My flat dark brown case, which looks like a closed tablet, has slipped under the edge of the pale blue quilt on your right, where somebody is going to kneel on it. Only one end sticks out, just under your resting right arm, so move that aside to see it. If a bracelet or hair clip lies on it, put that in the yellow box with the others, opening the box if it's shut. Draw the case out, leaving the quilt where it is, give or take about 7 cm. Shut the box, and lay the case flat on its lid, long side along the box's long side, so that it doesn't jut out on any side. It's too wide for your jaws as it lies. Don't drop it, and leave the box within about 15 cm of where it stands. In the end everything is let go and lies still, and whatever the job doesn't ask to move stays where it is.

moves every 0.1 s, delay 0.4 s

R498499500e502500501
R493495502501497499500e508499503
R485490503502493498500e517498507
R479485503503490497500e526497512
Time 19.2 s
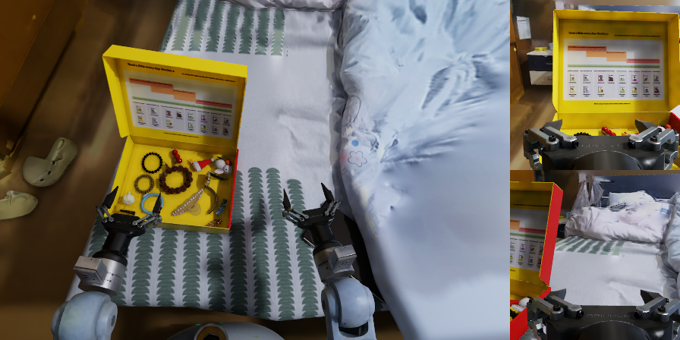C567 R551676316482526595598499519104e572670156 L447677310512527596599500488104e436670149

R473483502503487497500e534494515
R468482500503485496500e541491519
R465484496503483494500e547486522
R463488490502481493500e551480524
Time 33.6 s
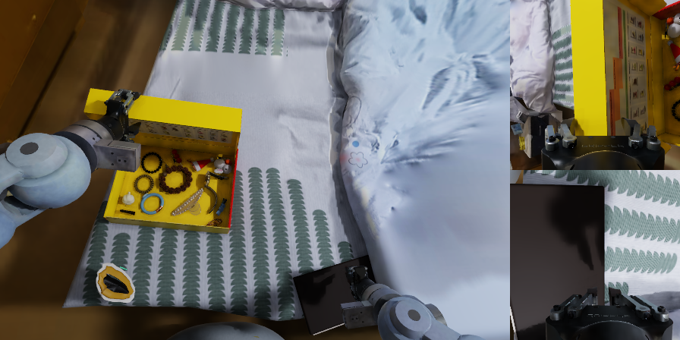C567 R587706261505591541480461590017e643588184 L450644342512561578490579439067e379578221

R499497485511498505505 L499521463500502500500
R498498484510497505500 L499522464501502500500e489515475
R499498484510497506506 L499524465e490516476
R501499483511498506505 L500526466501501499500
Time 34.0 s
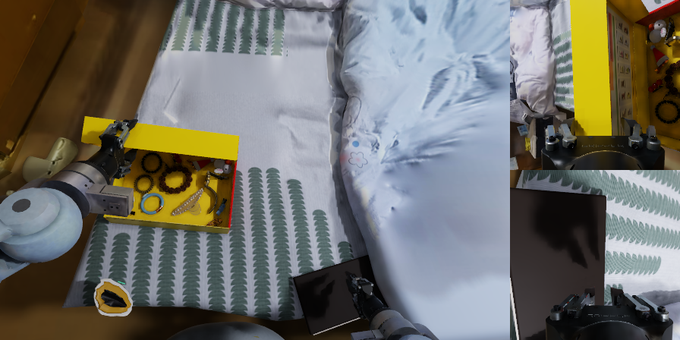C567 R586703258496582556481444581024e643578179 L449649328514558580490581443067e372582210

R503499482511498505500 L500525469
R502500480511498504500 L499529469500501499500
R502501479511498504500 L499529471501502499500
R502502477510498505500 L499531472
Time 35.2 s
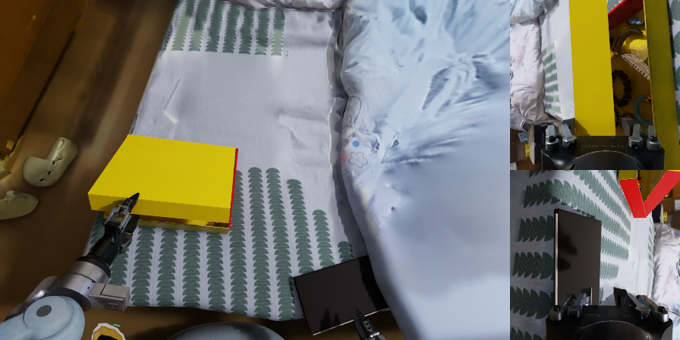C567 R586699233473540588493408540031e643588183 L448680297520551584489586451066e367594195

R507520489513498504500 L497539490
R509528493515499505500e482546431 L498527494
R512537498516499505500e469558423 L498516497
R516535501513500502500e466551437 L499508500
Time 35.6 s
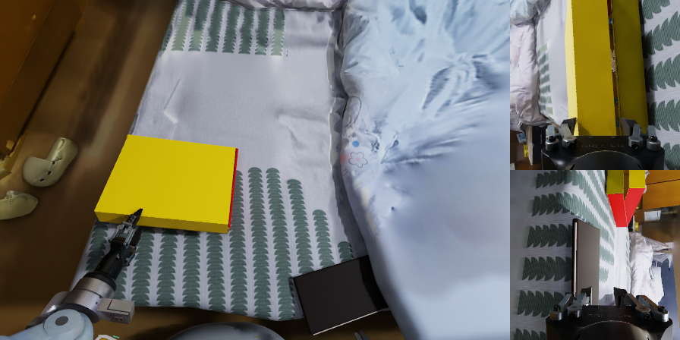C567 R588702224468526591498404526031e641602181 L447692293520549585489587452066e368599197

R517520501505502498500 L499509500
R510505502 L499511499
R502500501 L498497491
Re495500487 L498484485
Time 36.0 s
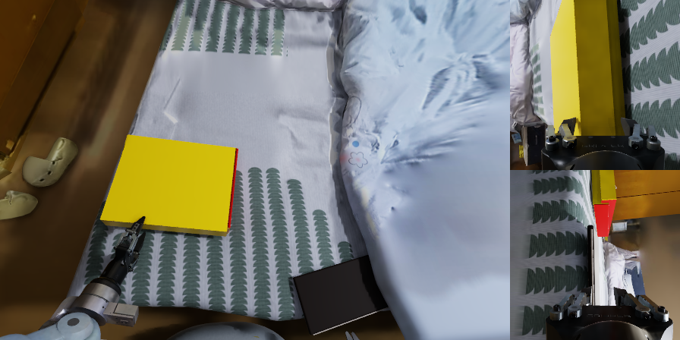C567 R587714223463503593507400506031e634620159 L447702291520550584489587452066e369605199

Re494500483 L500478484
R502499500 L502486491
L501488493
L499488493
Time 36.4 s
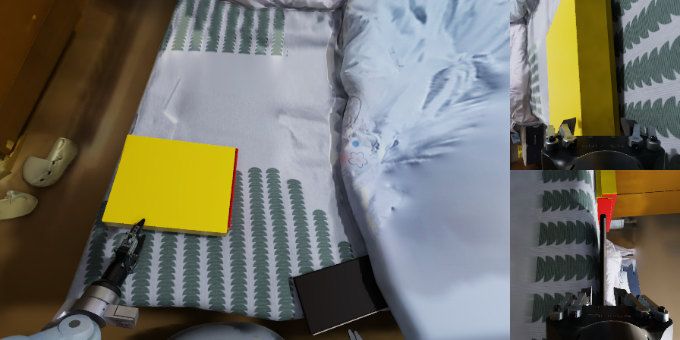C567 R589715223464503593505400505031e631624153 L446702288520550584488587451066e369604198

Re493500483 L500488493
Re491500481 L500490494e497498488
R502500498 L500491495e497499488
L499493495
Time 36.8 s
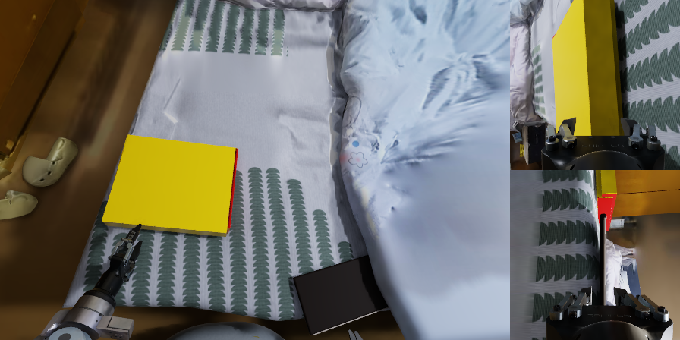C567 R590715224465502593505400504031e629624149 L446696284520550584489587451066e367601193

L500493495
Re492501484 L500493495
Re490501482 L500494496
R503500499 L500496498
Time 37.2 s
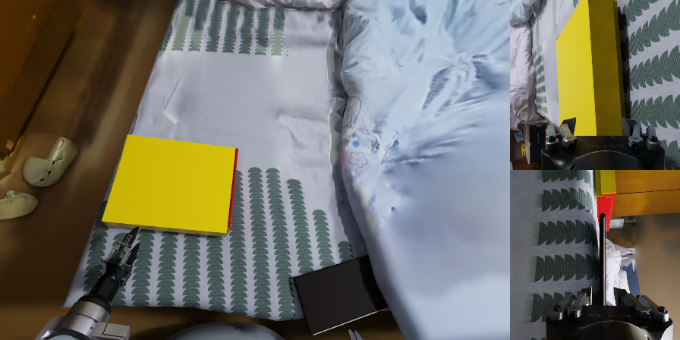C567 R590715223465502594506400505031e628624145 L446693282520550584489587452066e366600189

L500498500
hold
hold
hold
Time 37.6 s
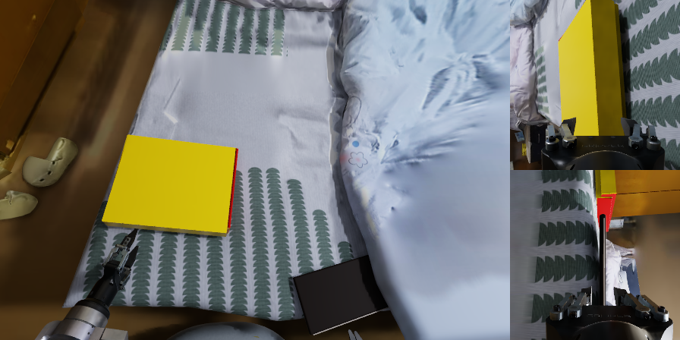C567 R590715223465502594506400505031e626624142 L446692280520550584489587451066e366599187

hold
hold
hold
hold
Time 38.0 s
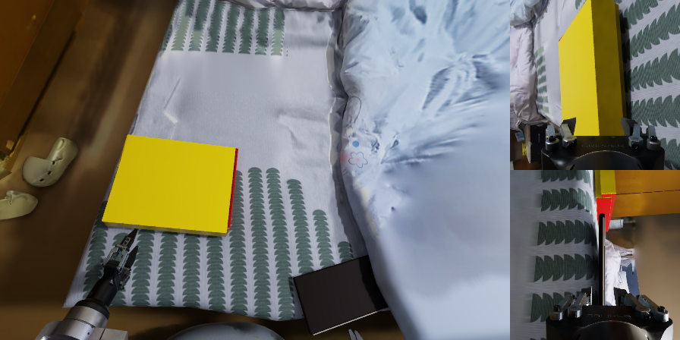C567 R590715223465502593506400504031e626624142 L446691280520550584489587451066e366598187

R497498508 L489495491
R495496515 L478490482
R495494517 L476491480
R494495520e497503497 L478490481
R492497523e495505496 L476488479
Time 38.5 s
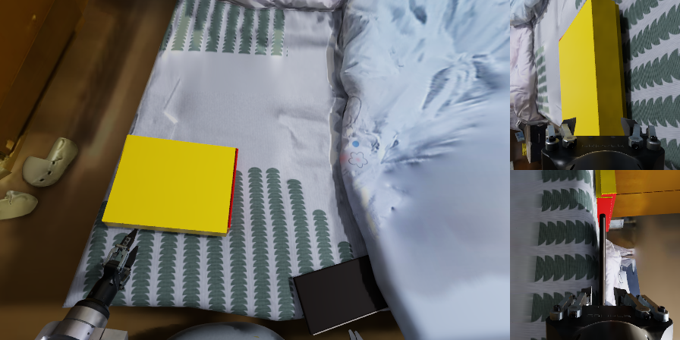C567 R590716224464503593505400505031e626624142 L445690280520549585489587452066e365596184

R493497521 L477490481
R495498514 L477490481
R496498511 L476489479
R497498508 L476491480
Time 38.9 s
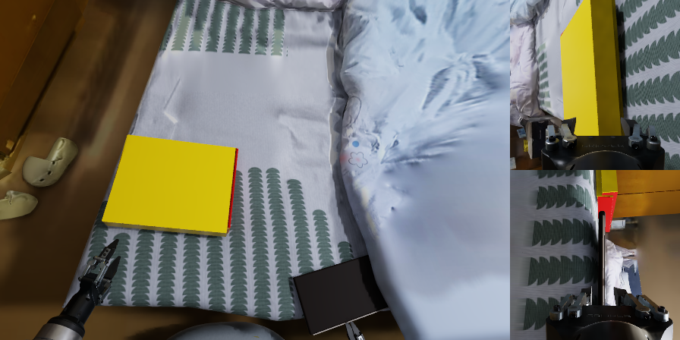C567 R587714231464503593505400505031e626624142 L435686271520550585489587452066e364588170

R498500505501500500486 L477490481
R499502503501500500486e493507493 L475489479
R500503502501500500490e492507492 L476490481e511474478
R502502501500500500479 L475490481e512474482
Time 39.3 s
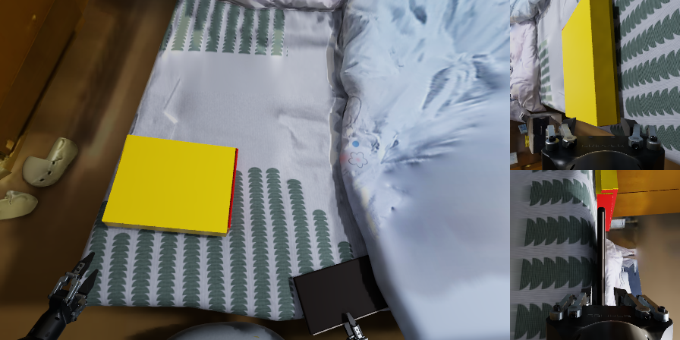C567 R585714235464503593505400505031e625626141 L425682264520550584489587452066e367579155

R502501500500500499481 L474490479
R500500501500500500489 L473492481
R500501500500500500489 L485496490
R500501500500500500489e497501496 L495500497
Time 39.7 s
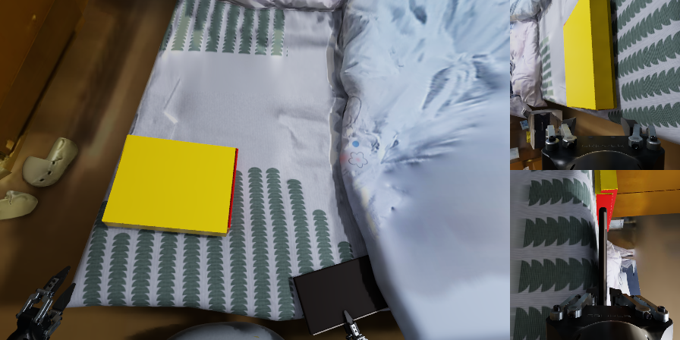C567 R585715236464502593506400504012e623627140 L417677256521549585489587452066e371570144

R496501500500501499490e494502492
R492500500500502499490
R489500499500503500490
R487500498500503500490
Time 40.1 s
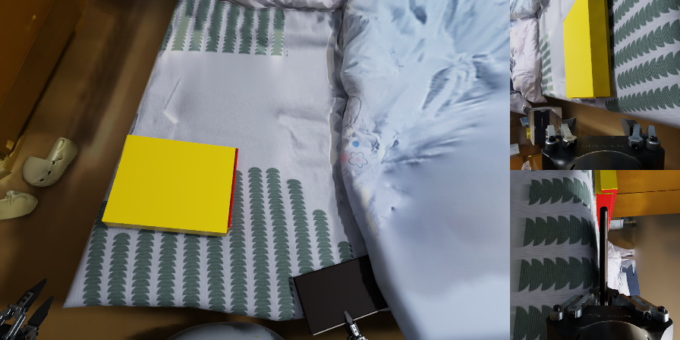C567 R585715236464502593506400504011e623628139 L410674251520550584489587451066e375564138

R480500497500505500490
R474500496500507500490
R469500495500508500490
R469500495500507500490
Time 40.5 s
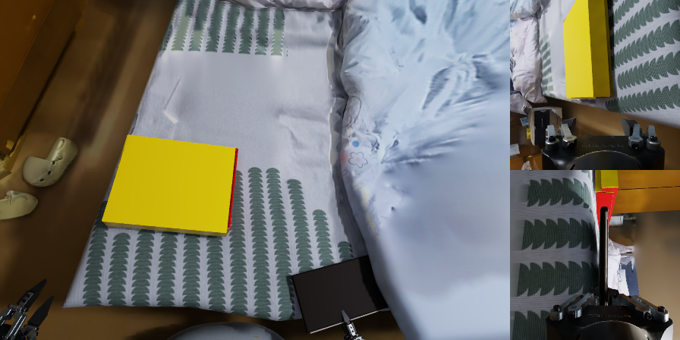C567 R583715236468501595505400503011e620629137 L410675251520550584489587451066e375564138

R480500496500504500490
R483501496501503500490
R483501497501503499490
R479501497501503500490
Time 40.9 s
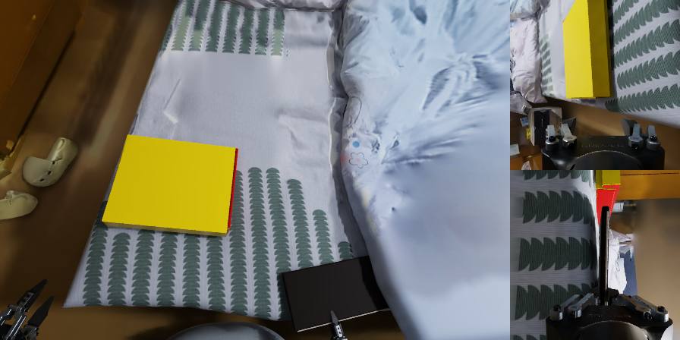C567 R573715236479501598503400502011e614632131 L410675251520550584489587451066e375564139

R484501497
R485502496500500500490
R487502497500501500490
R485502496
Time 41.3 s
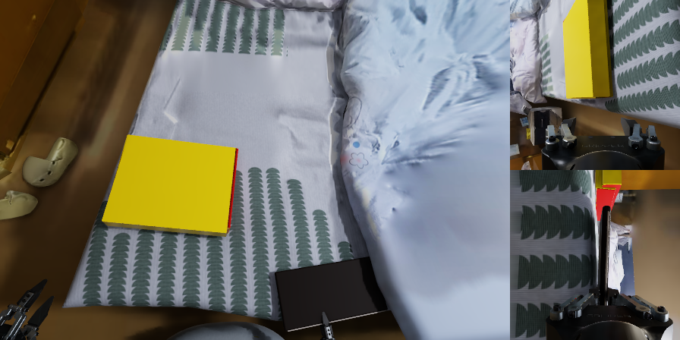C567 R568714235485499599502400500012e609635128 L410675251520550584489587451066e375564139

R484502496500500500490
R487501497500501499490
R490500499
R492500500501501500490
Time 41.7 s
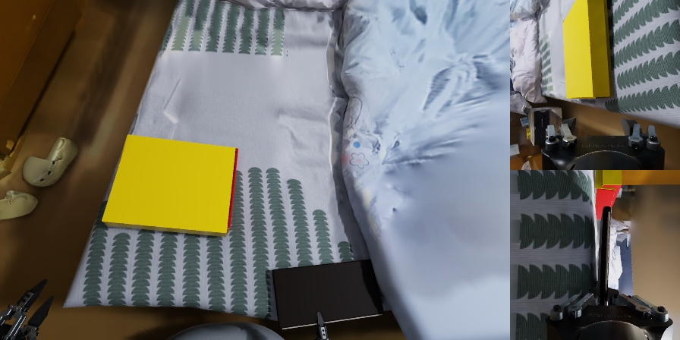C567 R565715235487499599502400499011e605637126 L410675251520550584489587451066e375564139

R495500500e493503497
R497500500
hold
hold
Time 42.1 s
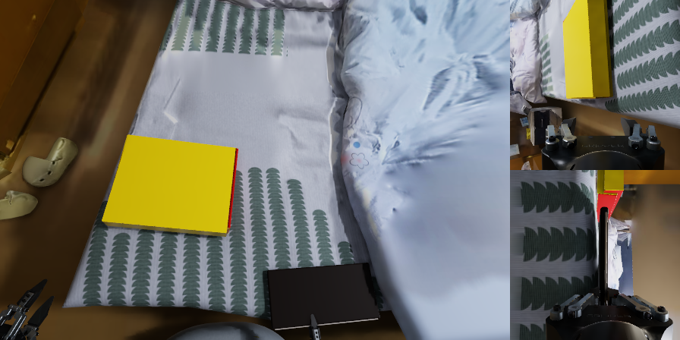C567 R562715234489499599501400499011e603638125 L410675251520550584489587451066e375564139

hold
R499500498502500501514
R500500497504500501513
R505500499503492500511
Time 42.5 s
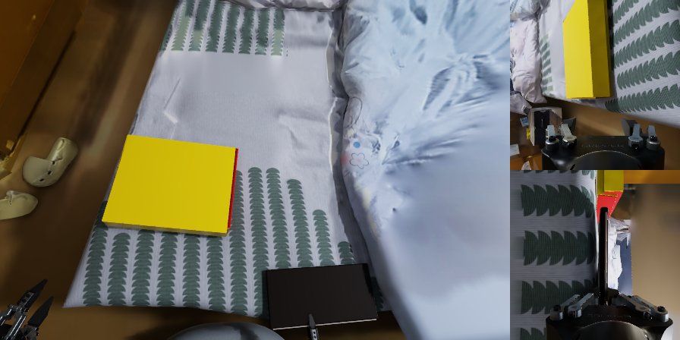C567 R561715234489498599501400499011e602639125 L410675251520550584489587451066e375564139

R510500502501484499500
R516499503501481497500
R515498504502481498500
R515499504502481498500
R515499504501481498500
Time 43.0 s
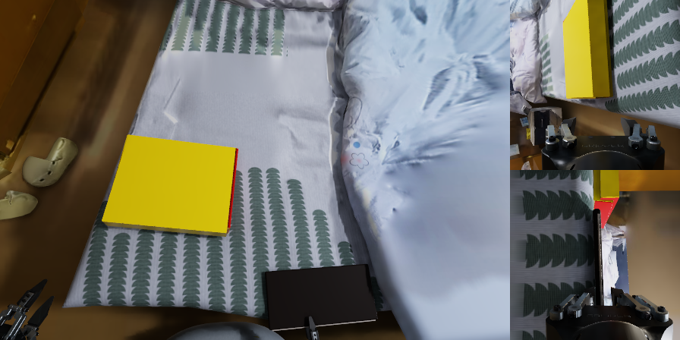C567 R562716233478496597503400497023e605639129 L410675251520550584489587451066e375564139

R515499503501481498500
R515500503501481498500
R511502505501489499485
R506502507501497499485
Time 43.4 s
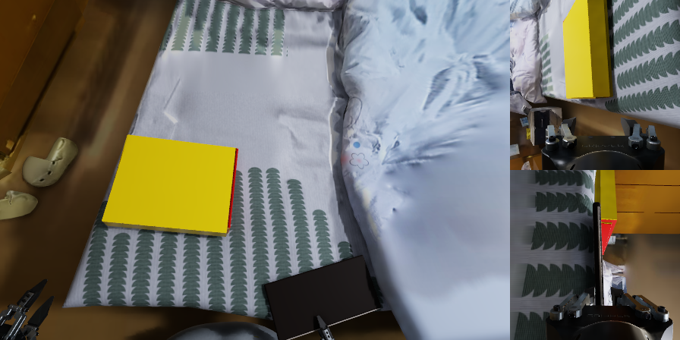C567 R567716233452496587502400496023e618635139 L410675251520550584489587451066e375564139

R499501502501500500480e495505496
R499500501501500500488e495503495
R501500501500501501489
R501500500500500500489
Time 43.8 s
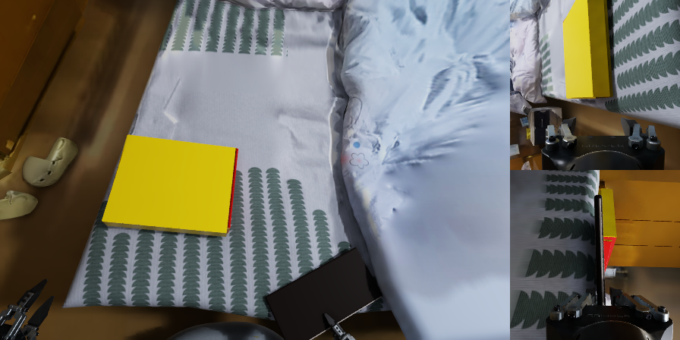C567 R571716234438496578501400496012e623633147 L410675251520550584489587451066e375564139

hold
hold
hold
R495492500
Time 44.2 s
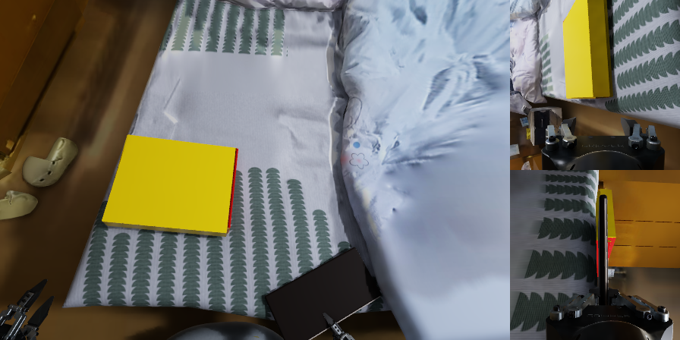C567 R570716234437495578501400495011e623634146 L410675251520550584489587451066e375564139

R489484500
R475471511498501501490
R464459524498502502490
R457449531500501503490
R456449530499501502490
R458451529499502502490
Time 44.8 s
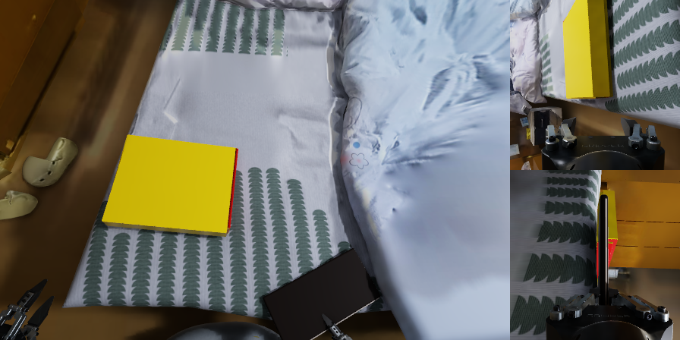C567 R568715234438499578499400498011e624631145 L410675251520550584489587451066e375564139

R457449529499501502490
R456452529499501502490e508492512
R456453530499501502490e506499513
R459463527499501503490
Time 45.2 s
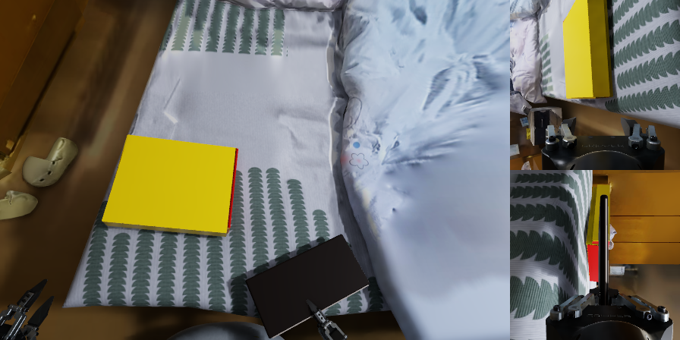C567 R552699246441505580498400504011e629622146 L410675251520550584489587451066e375564139

R463470524500501503490
R467476522
R467479523501501502490
R467482524
